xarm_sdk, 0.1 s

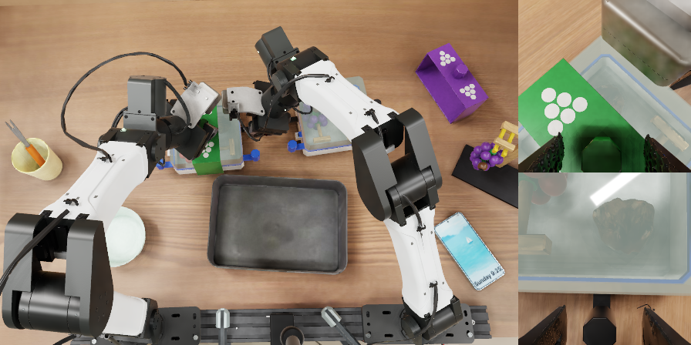R 407 49 44, -5 47 -88, 100 8 -1, 45. L 382 146 104, 48 -42 -77, -66 -76 0, 53. Camera 28 34 902, 30 0 -95, -2 -100 -1
right.set_servo_cartesian([406.9, 49.1, 44.4, -179.2, -27.9, 94.1])
right.set_gripper_position(393)
left.set_servo_cartesian([382.0, 146.4, 103.8, 179.7, -39.6, -40.7])
left.set_gripper_position(470)

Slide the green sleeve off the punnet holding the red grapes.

right.set_servo_cartesian([404.1, 47.0, 39.2, -178.6, -27.4, 93.4])
right.set_gripper_position(301)
left.set_servo_cartesian([382.0, 147.2, 100.8, 179.7, -39.0, -40.1])
left.set_gripper_position(379)
